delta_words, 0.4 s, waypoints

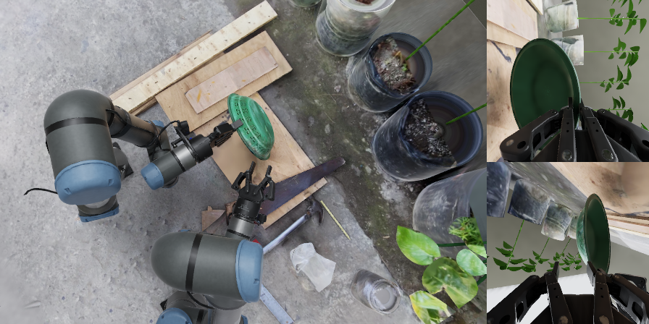R 54 982 156, 33 5 94, -88 37 29, 50. L -19 953 284, 81 14 56, 11 -99 8, 11. Camera 1202, 0 99 17, 100 0 0

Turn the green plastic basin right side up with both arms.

R tipaway 0 open 1 L right 17 up 31 away 13 tipnear 8 ccw 2 tipleft 11 close 11
